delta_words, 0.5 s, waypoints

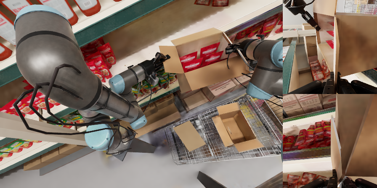R 326 601 500, -9 65 75, -99 3 -15, 6. L 5 560 451, 73 32 61, -33 94 -10, 5. Camera 771, -21 89 41, 97 23 0

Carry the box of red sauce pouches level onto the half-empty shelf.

R right 2 up 33 away 32 tipaway 1 ccw 3 close 6 L right 5 up 26 away 13 tipaway 1 ccw 3 tipright 4 close 5
